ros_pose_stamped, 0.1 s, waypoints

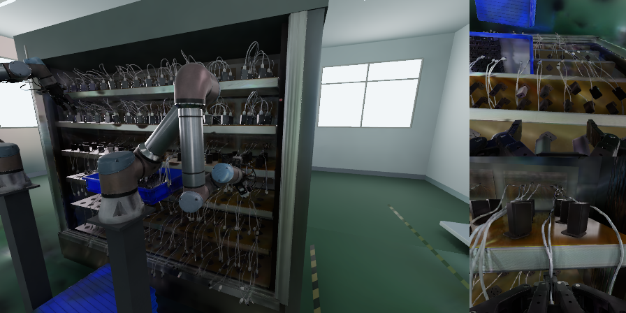R 445 -760 -6, 94 -6 -34, -5 -100 2, 4. L 367 462 364, 49 -2 -87, 0 100 -2, 87. Camera -471 -1025 295, 92 33 -19, 34 -94 0
right_pose: {position: {x: 0.4450, y: -0.7603, z: -0.0056}, orientation: {x: 0.820, y: -0.016, z: 0.572, w: 0.023}}
right_gripper: {position: 0.0040}
left_pose: {position: {x: 0.3669, y: 0.4616, z: 0.3638}, orientation: {x: -0.003, y: 0.968, z: -0.011, w: 0.250}}
left_gripper: {position: 0.0874}

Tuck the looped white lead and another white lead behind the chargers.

right_pose: {position: {x: 0.4407, y: -0.7578, z: 0.0280}, orientation: {x: 0.812, y: -0.120, z: 0.569, w: -0.057}}
right_gripper: {position: 0.0001}
